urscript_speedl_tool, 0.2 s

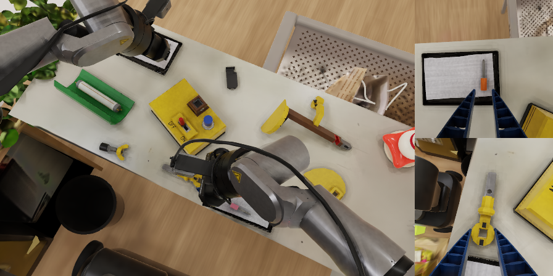R -13 741 116, -41 91 6, 19 2 98, 35. L -129 705 442, 19 91 36, 89 0 -46, 26. Camera 758, 0 96 29, 100 0 0

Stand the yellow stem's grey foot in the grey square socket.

speedl(in_tool([0.005, 0.004, -0.007, -0.01, 0.01, -0.02]), a=5) # right
rq_move(255) # right
speedl(in_tool([0.000, 0.000, 0.000, 0.00, 0.00, 0.00]), a=5) # left
rq_move(190) # left
